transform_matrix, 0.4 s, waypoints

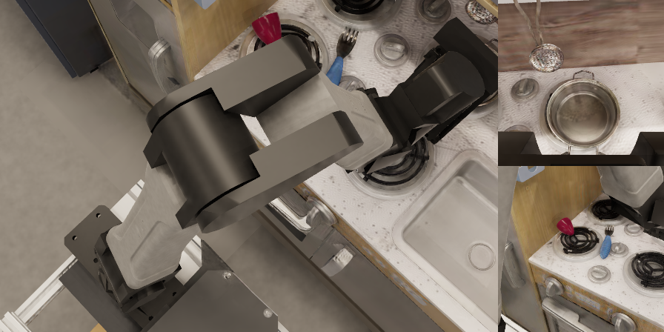R 451 -116 46, 81 -7 -58, -9 -100 0, 32. Camera 61 -137 824, 18 17 -97, 70 -71 0
matrix: 0.575 -0.086 0.814 0.451 -0.053 -0.996 -0.068 -0.116 0.817 -0.004 -0.577 0.046; gripper: 0.032

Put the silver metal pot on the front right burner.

matrix: 0.577 -0.080 0.813 0.440 -0.049 -0.997 -0.063 -0.116 0.816 -0.004 -0.579 0.053; gripper: 0.000
